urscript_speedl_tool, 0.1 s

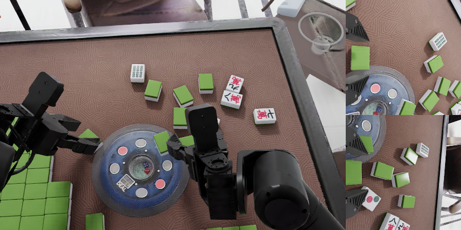R 41 696 334, -18 70 69, 97 0 25, 64. L -204 698 338, 33 86 38, 76 0 -65, 62. Camera 752, 0 87 49, 100 0 0

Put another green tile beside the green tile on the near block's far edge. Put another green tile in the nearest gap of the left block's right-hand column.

speedl(in_tool([-0.032, 0.000, 0.031, 0.02, -0.07, 0.01]), a=5) # right
rq_move(119) # right
speedl(in_tool([-0.013, -0.003, 0.035, 0.00, 0.00, 0.00]), a=5) # left
rq_move(106) # left
